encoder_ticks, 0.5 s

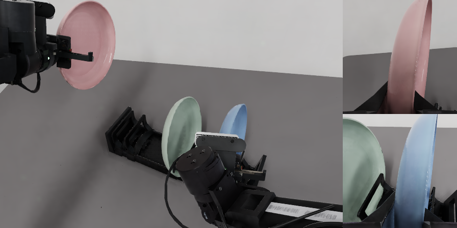R joints 54 85 44 5 46 28, 321 -79 152, 90 0 -43, 1 -100 1, 11. L joints -11 75 70 -17 -11 0, 430 266 312, 91 5 -42, 1 -100 -9, 10. Camera -45 -35 632, 69 10 -71, 15 -99 0
2666,3013,2544,2105,2574,2371,11,1926,2902,2843,1851,1925,2053,10

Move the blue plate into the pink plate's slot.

2699,3007,2775,1870,2606,2385,0,2040,2949,3022,1733,2037,2097,0
